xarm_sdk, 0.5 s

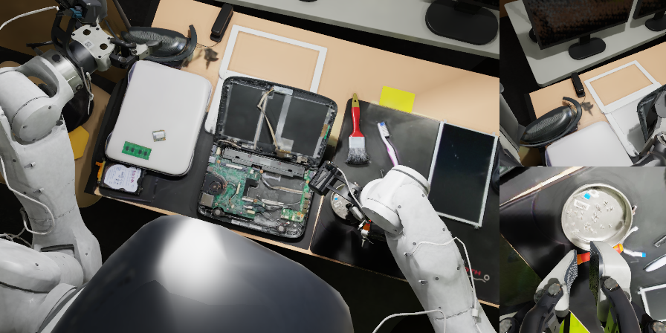R 358 -192 89, 1 8 -100, 97 -23 -1, 11. L 458 338 356, 93 -27 -25, -28 -96 1, 120. Camera 190 -8 1045, 16 7 -99, 41 -91 0
right.set_servo_cartesian([358.0, -192.3, 89.0, -179.7, -4.8, 76.6])
right.set_gripper_position(77)
left.set_servo_cartesian([458.3, 338.1, 356.4, 178.7, -75.5, -14.9])
left.set_gripper_position(850)

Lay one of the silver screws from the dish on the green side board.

right.set_servo_cartesian([356.3, -192.3, 67.9, -180.1, -3.3, 78.7])
right.set_gripper_position(64)
